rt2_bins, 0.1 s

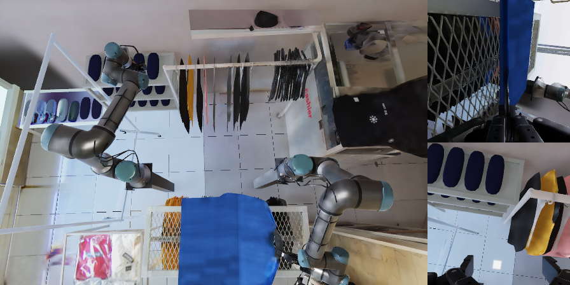R -584 -440 260, -20 6 -98, -14 99 9, 88. L 458 338 131, -38 -80 -46, -2 -49 87, 7. Camera 200 -12 1492, -26 1 -96, 4 100 0

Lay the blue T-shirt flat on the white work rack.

0 128 128 128 128 128 128 0 128 132 124 127 128 128 255
